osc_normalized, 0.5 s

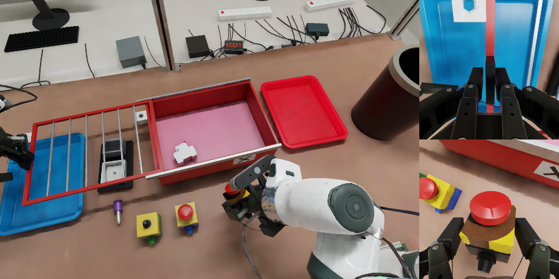R 291 -117 132, 35 30 -89, 42 -90 -13, 70. L 554 495 149, 0 0 -100, 3 -100 0, 17. Camera 143 -7 790, 47 -10 -88, -22 -98 -1

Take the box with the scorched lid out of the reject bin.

[-0.050, 0.152, -0.163, 0.095, -0.475, -0.240, 0.26, 0.000, 0.000, 0.000, 0.000, 0.000, 0.000, 0.61]
